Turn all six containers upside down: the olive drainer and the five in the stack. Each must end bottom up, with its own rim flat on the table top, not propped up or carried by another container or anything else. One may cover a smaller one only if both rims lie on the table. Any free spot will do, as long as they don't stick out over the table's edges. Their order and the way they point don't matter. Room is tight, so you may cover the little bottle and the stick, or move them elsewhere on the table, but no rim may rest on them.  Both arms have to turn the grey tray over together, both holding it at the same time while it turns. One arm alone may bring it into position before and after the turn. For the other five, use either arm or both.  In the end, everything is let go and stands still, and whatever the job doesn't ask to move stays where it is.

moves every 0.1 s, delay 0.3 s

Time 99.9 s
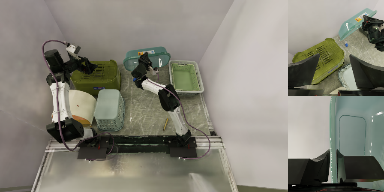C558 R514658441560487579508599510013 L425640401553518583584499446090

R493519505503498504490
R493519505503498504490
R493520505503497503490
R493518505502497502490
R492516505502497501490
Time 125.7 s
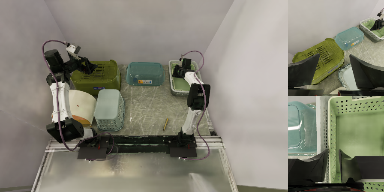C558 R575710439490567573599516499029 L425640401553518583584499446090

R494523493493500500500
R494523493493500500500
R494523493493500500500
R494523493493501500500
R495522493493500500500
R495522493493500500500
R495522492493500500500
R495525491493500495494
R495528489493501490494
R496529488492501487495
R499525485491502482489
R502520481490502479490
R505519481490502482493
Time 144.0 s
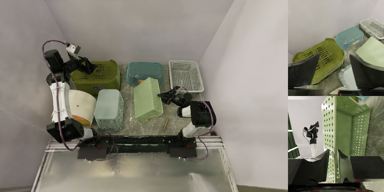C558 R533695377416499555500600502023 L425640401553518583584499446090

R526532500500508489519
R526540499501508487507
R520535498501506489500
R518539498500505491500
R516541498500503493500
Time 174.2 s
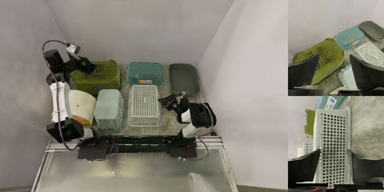C558 R542720379443527577546589503077 L425640401553518583584499446090

R510501502499499497500
R510500503
R508499503
R505499503
R502498503
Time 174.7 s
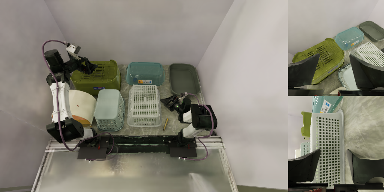C558 R547722379446531579550587500077 L425640401553518583584499446090

R501499503
R502499504
R502499504
R502499504
R502499504
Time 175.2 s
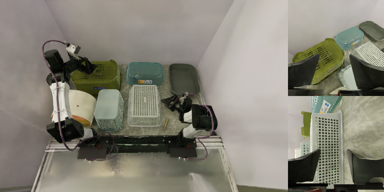C558 R548722379446531578550587500077 L425640401553518583584499446090

R502499504
R502499504
R502499504
R502500502
hold
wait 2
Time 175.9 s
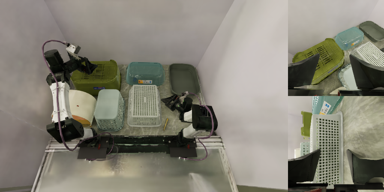C558 R549721380446531578551586501077 L425640401553518583584499446090

hold
hold
R512490503496506500500
R524482506492513500500
R533478509488518500500
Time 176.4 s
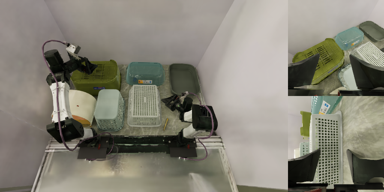C558 R549722380446532578551586500077 L425640401553518583584499446090

R535485509483521500500
R533503505475523502500
R532513502470524502500
R532513501470525502491
R533508501473525501491
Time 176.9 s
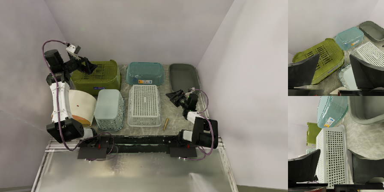C558 R557709384455530584552585497077 L425640401553518583584499446090

R533506501474525501487
R533506499475525500493
R533505499475526500489
R533507498475526499493
R534510497474526499489
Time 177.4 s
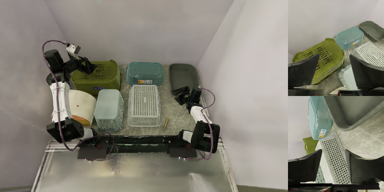C558 R568706388478553582546579461065 L425640401553518583584499446090

R534511495474526499493
R533511494474527499490
R533510493475527498494
R531511493475527498494
R531513492476526497500
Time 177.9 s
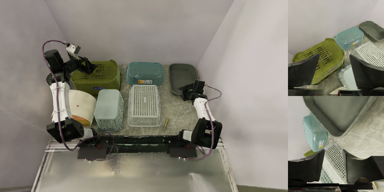C558 R578702391498570571534567434049 L425640401553518583584499446090

R529518493475526497500
R526523492476526497500
R520522491480521497500
R515523490484517497500
R511521491487514497500
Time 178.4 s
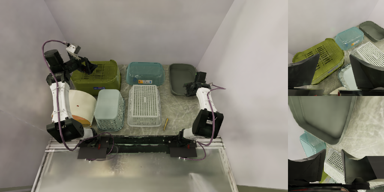C558 R588701393514584552516550415043 L425640401553518583584499446090

R509520495489512497500
R508520497490511497500
R506519497490510496500
R505517497491509496500
R504517498491509496500
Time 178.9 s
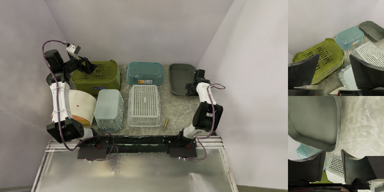C558 R592706392521590537502537407043 L425640401553518583584499446090

R504515497492507496500
R504513496493506496500
R503510495494505496500
R503508495495504496500
R502508495495503497500
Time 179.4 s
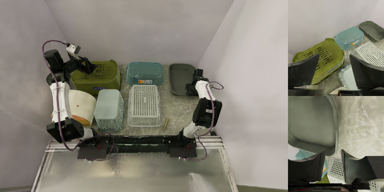C558 R593709393524592531496532405043 L425640401553518583584499446090

R502509495495503497500
R502509495495503497500
R502509495495503497500
R502509495495503497500
R502509495495503497500
R502508495495503497500
R501506496496502498500
R501502498
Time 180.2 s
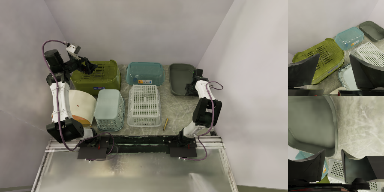C558 R593709393525592530495532405043 L425640401553518583584499446090

hold
hold
hold
hold
hold
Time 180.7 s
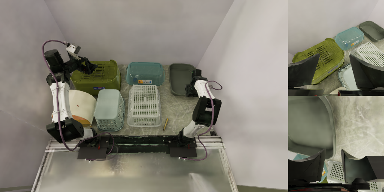C558 R594711392527593526494528404043 L425640401553518583584499446090

hold
hold
hold
R501509503
R501518506500499499500
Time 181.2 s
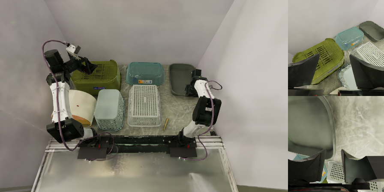C558 R594711392527593525494527404043 L425640401553518583584499446090

R502526508
R502532510501498499500
R502533507
R502530507501497500500
R502525507501497500500
R501521506502497500500
R501519503
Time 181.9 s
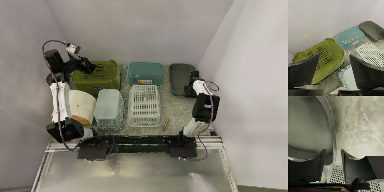C558 R594720395528593524494527404043 L425640401553518583584499446090

R500518500
R500517500
R500517500
R499517499
R499515498
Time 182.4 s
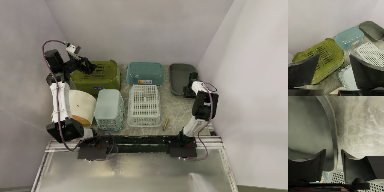C558 R595725398528592526494528404043 L425640401553518583584499446090

R499512496
R499510496
R499509495
R498509494
R498509494498498501500
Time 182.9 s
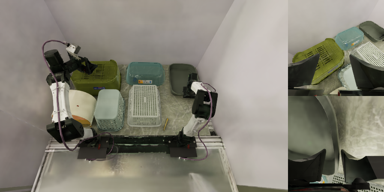C558 R595727399528592526494529405043 L425640401553518583584499446090

R498510494498498501500
R498509494498497501500
R498509494498498501500
R498508494
R498508494
R498508494
R498508494
R499507494
R499505496
R499502499
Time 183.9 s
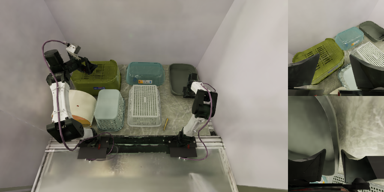C558 R595728399528592526494529404043 L425640401553518583584499446090

hold
hold
R500501500501499501460
R499501500501499501460
R499486498506499500472 L503495503498493497500
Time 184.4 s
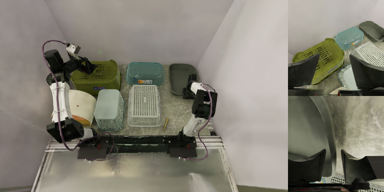C558 R595729397528593525495527404043 L425640401553518583584499446090

R499471493509499500493 L507490506496486495500
R500471493509499500493 L506490506497486495500
R501458496511499500493 L504485505498484495500
R501450500512500500493 L499480504499481495500
R501448500512500501493 L499478504499480495500
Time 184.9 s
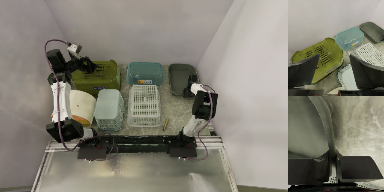C558 R594728396528592528496530405008 L427641402550520584586496450090

R502442500512500501493 L502476503499480495500
R503438501513501501493 L501478502499480494500
R503433503513501501493 L499481502498479493500
R503442507513501500493 L496485501499483495500
R503439507513501500493 L496486500499483495492
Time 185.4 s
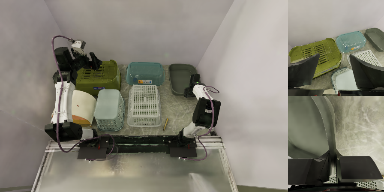C558 R593717392528590533498535406008 L431638405536522590593490465090

R503439505513501500493 L496486501498482494492
R503433502513501501493 L498485502498480494494
R503441504513501501493 L498487502499484495500
R496440506513496500493 L496491504498483495494
R487442507511491499493 L495497505497481494494
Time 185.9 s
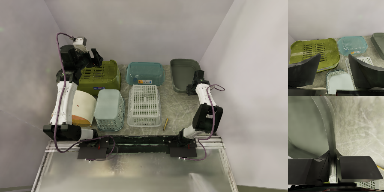C558 R593705391528589537498539408008 L432636406523524594597484480083

R481439507510488499493 L498496506496480493495
R471441509511485499493 L501494505497480493493
R460448510511483500493 L498493504498478493493
R453457509510482501493 L496494504498477493500
R450461507509482501493 L496496503498477493494
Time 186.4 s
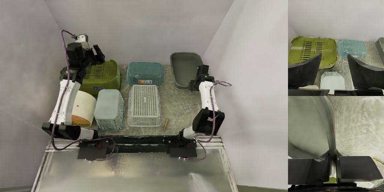C558 R592688391526586543503544410008 L436633406508526596597478498076

R451462508510483501493 L496497502498477493494
R451463509510484502493 L496498501498477493500
R466468509510489502493 L494498500498481495500
R466470509509490503493 L494499500498481495500
R464473510509490503493 L494501499498480495500
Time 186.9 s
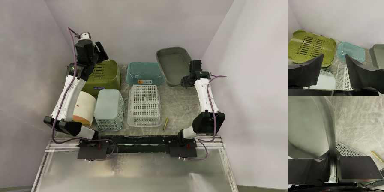C558 R575681392516585550524546414008 L439631408491529595594471518065

R454472511509488503493 L497501499498479495500
R463473511510491503493 L497502498499483497500
R464472511510492503493 L495504498499482497500
R464472512510492503493 L494505496499481496500
R456470514510491503493 L497504497500479495500
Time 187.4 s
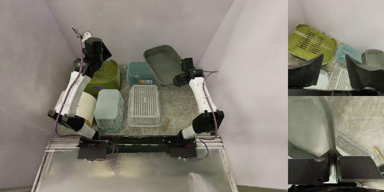C558 R560678393508585553538546420008 L442631408476532592587466535065

R464472513510493504493 L497504497500483497500
R466473513510494504493 L495508496499482498500
R466473513510495504493 L493509495499481498500
R456471516511494504493 L495508495500479497500
R462472514510495505493 L495507495500483498500
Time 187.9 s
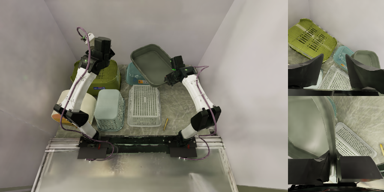C558 R546676394500584554549547427008 L444633409464535586578461549065

R464473515510496505493 L492506494499487500500
R465472517510497505493 L489504493499491502500
R457469519511496505493 L489499494500493503500
R463471515510497506493 L490498495501495503500
R463472515510497506493 L491497496501495503500
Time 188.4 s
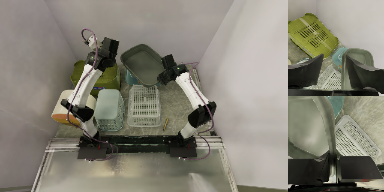C558 R533675395495584555557547433008 L445636409454538580568458560065

R465471517509498506493 L492497496501496503500
R460468521510498507493 L492497496501496503500
R464470517510498507493 L492497496501496503500
R470473514509499507493 L492497496501496503500
R477473513508500507493 L492498496501496503500
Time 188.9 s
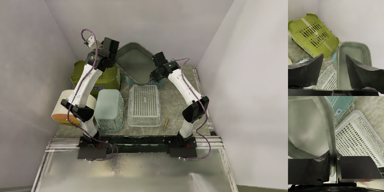C558 R521674398491583556563548439008 L445636408452538579567458561065

R477470516509501507493 L493498497500496503500
R478470515509501507493 L495499497500497502500
R481472512509501507493 L496498497
R484474510508501507493 L497498498
R487473510508502507493 L498498498
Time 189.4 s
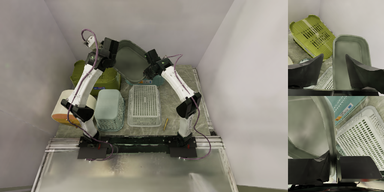C558 R509672403486581557566551444008 L443636408450537578567459562065

R487472511508502507493 L498498498
R486472511508502507493 L498498498
R485473509508501507493 L498498498
R488474508508502507493 L498498498
R492474507508502507493 L499498498
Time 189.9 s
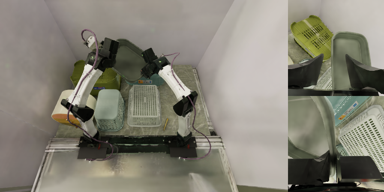C558 R505672405485580558567551446008 L443636408449537578566459563065

R494474507508502507493 L499498499
R495473507508503507493 L499498499
R495473507508503507493 L499498499
R495473507508503507493 L499498499
R495473507508503507493 L500498499
R495473507508503507493 L499498499
R495475507507502507493 L499498499
R495480505506501506493 L499498499
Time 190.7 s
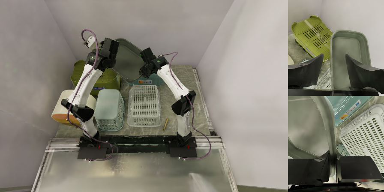C558 R503671405484580558567552447008 L443636407449537578566460563065

R496486504504501504493 L500498499
R497490503503500503493 L500498499
R498490502503500503493 L500498499
R498493502503500502493
R498494502
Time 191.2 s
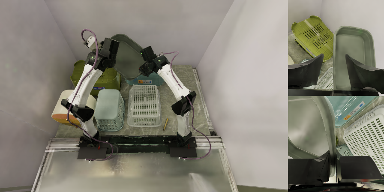C558 R502667407483577561564556448008 L443636407449537578566460563065

R498494502
R498494501
R498494501
R498494501 L500502501
R498494502 L500502501
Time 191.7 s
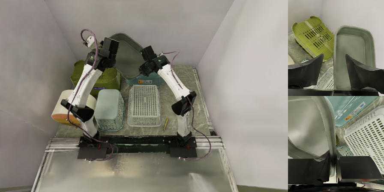C558 R502666407482576562564557448008 L442635407448536578566459563065

R499494502 L500502501
R499494502 L500502501
R499494502 L500502501
R499494502 L500502502
R499494502 L501502501
R499494502 L502510505
R499494502 L503518509
R498494502 L504525513499500499500
R498494502 L504525513
R499495501 L504518513502500497500
R499495501 L505518513503501496500
R499495501 L504515513503501495500
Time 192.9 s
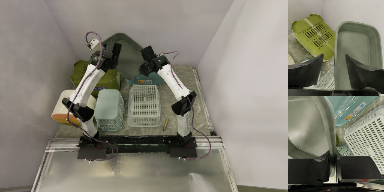C558 R502666407482576562564557448008 L443641409447538576567463565065

R500496500 L503515512503501495500
R500496500 L501510510503501495500
R500496500 L501509509503501495500
R500496500 L501508508503501495500
R500496500 L501507507503501496500
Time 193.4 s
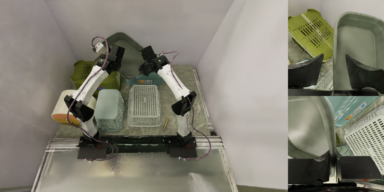C558 R501666407482576563564557449008 L446650413447539575567464565065

R500496500 L500507506502501496500
R500496500 L500507506502501496500
R500496500 L499507506502501496500
R500496500 L499507505502501496500
R500497499 L499505504501501497500
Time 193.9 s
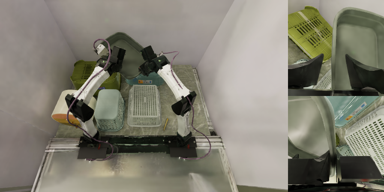C558 R501666407482576563564558449008 L447654415447539576566463565065

R501497498 L499501503501501497500
R501498498 L499500502501501497500
R501497498 L499500502501502497500
R501497498 L499500502501501497500
R501496498 L499500502501501497500
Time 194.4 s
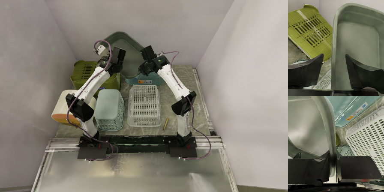C558 R501666408482575563563558449008 L447656416447538576566463565065

R501496498 L499500501501502497500
R502496498 L498500501501501497500
R502496498 L499501501501501497500
R501496498 L498501501501501497500
R502496498 L498501501501502497500
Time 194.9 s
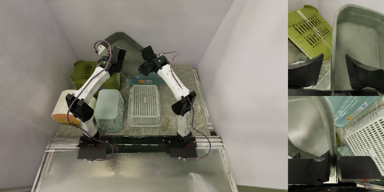C558 R501666408482575563563558449008 L447656416447538576566462565065

R502495498 L498501501501502497500
R501495498 L498501501500502497500
R502495498 L498499500500501497500
R502495498 L498498500501501497500
R502495498 L498498500
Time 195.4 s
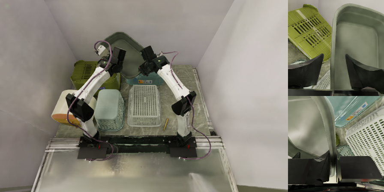C558 R501666408482575563563558449008 L447656417447538576566462565065

R502496498 L498498500
R501495498 L498498500
R501496498 L498498500
R502495498 L498498500
R502496498 L498498499
R502496498 L499498499
R502495498 L500497498
R502496498 L500497499
R501496498 L500498499
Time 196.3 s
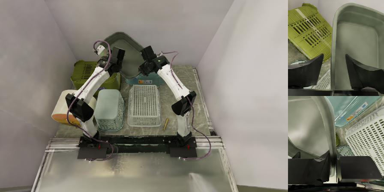C558 R501666408482575563563558449008 L447657417448539576566461565065

R501496498 L500498499
R501496498 L499498499500500500460
R502496498 L499498498500500500460
R502496498 L499498498500500500460
R501496498 L499498498500500500475
R501497498 L499498498500500500479
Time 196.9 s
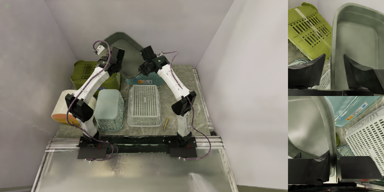C558 R501666408482575563563558449008 L447657417449539576566460564053

R501498498 L500498499501500500493
R501498498 L500498499501500500493
R501498498 L500498499501500500493
R505493501505498494493 L500500496506498494493
R510487503511496488493 L501503493511496488493
R513479506516495484493 L504503492516494483493
R516471508520494481493 L507500494521494480493
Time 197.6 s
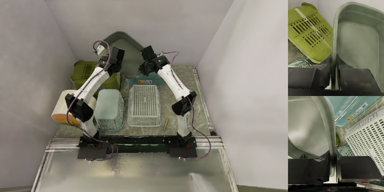C558 R501666408482575564563559449008 L447657417449539577565460564009

R518465511523495480493 L509496498523494479493
R517463511524495480493 L509495501524493479493
R513460511525496481493 L508491504525492480493
R511457511525496481493 L506489505526492481493
R507454510526496481493 L503485506527492481493
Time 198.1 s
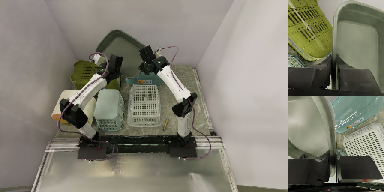C558 R503660408489566574577553464008 L447660413452536580553439559009

R504453509526496482493 L501482507527492482493
R502450507527497483493 L500478509528492482493
R501447506527497483493 L500475510528492483493
R498446504528498483493 L498472511529493483493
R496445503528498483493 L496469511529493483493
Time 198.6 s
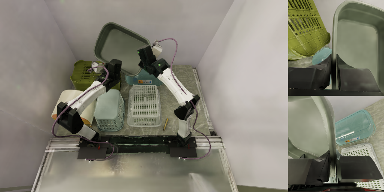C558 R504649411495547588588544481008 L450659413454525585535417544009

R494445501528498483493 L494467511529493483493
R492443500528499484493 L492464512529494483493
R490445499528500484493 L491464514529495484493
R490448499527501484493 L492466517529496484493
R489451499527502484493 L492466518529497485493
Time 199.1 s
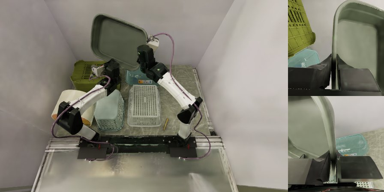C558 R502630412497515599596529499008 L450650417453506588514402514009

R489451497527502484493 L492464518529498485493
R487452494527503485493 L490462517529498485493
R485452494527503485493 L489460517529498485493
R483454493528504485493 L486458518529498485493
R481455492528504485493 L485459517528499485493
